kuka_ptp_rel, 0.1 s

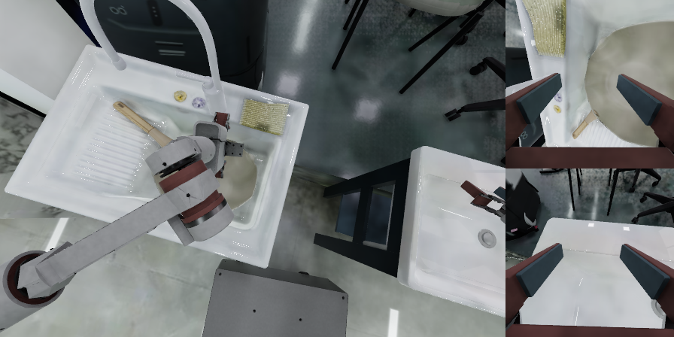R joints 110 -79 -88 -77 15 52 -6, 694 -385 216, 71 1 -70, 1 -100 -1, 78. L joints -115 -73 142 -90 -12 80 36, 672 284 231, 38 2 -93, -92 -5 -38, 78. Torso joints 644. Base. Camera 511 196 714, 23 1 -97, 18 -98 3

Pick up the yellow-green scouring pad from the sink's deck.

SET_base({forward 4.8, left 1.3, turn_left -0.29})
